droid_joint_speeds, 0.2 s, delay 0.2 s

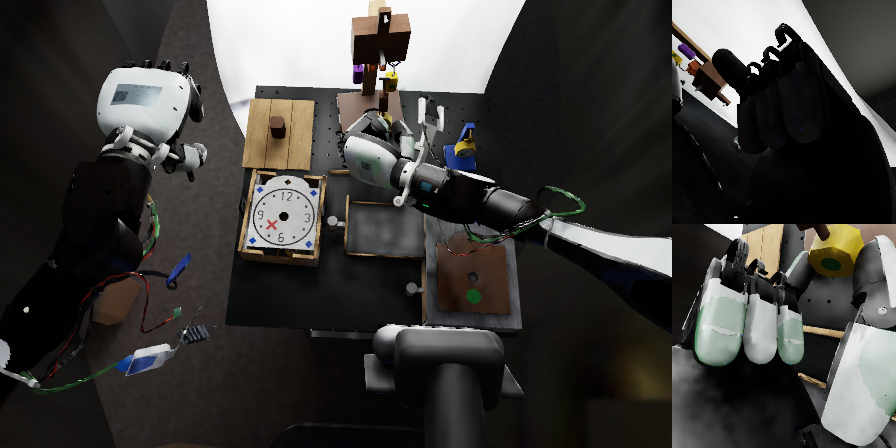R joints -29 -90 85 -47 17 -108, 579 27 85, 69 -5 -72, -6 -100 2, 30, tips 40 99 69, 43 46 77, 23 76 1, 39 72 -12, 53 71 -25. L joints 0 -19 37 -93 -25 155, 444 293 248, 36 -55 -75, 92 10 37, 28, tips 33 -100 75, 36 -49 83, 15 -76 10, 30 -76 -4, 44 -76 -15. Camera 114 81 784, 36 2 -93, 6 -100 0

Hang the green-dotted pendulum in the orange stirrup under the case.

[0.00, -0.10, 0.18, -0.03, 0.06, 0.02, 1.00, 0.000, 0.000, 0.000, 0.000, 0.000, 0.000, 0.000, 0.000, 0.000, 0.000, 0.000, 0.000, 0.000, 0.000, 0.000, 0.00, 0.00, 0.00, 0.00, 0.00, 0.00, 0.65, 0.000, 0.000, 0.000, 0.000, 0.000, 0.000, 0.000, 0.000, 0.000, 0.000, 0.000, 0.000, 0.000, 0.000, 0.000]
